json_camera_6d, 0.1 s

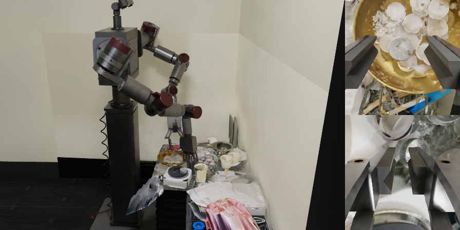R 107 309 1847, 11 96 26, 77 8 -63, 14. L 20 197 1982, 5 99 -10, -99 4 -11, 53. Camera 955, 0 -94 -34
{"right": {"position": [0.107, 0.309, 1.847], "rotation": [0.628, -0.266, 0.731, 0.770, 0.080, -0.633], "gripper": 0.014}, "left": {"position": [0.020, 0.197, 1.982], "rotation": [0.102, -0.110, -0.989, -0.993, 0.043, -0.108], "gripper": 0.053}}

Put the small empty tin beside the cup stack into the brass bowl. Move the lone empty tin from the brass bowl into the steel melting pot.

{"right": {"position": [0.107, 0.314, 1.849], "rotation": [0.623, -0.268, 0.735, 0.774, 0.075, -0.629], "gripper": 0.014}, "left": {"position": [0.020, 0.208, 1.986], "rotation": [0.092, -0.107, -0.990, -0.994, 0.040, -0.097], "gripper": 0.053}}
